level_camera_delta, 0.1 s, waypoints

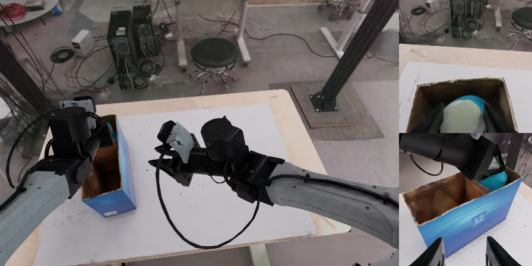R -99 474 263, -91 31 26, 28 0 96, 34. L -289 516 389, -19 49 85, 97 -1 22, 33. Camera 709, 0 82 57, 100 0 0

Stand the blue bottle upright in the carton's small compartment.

R501500501499500500499 L500500500499501500528
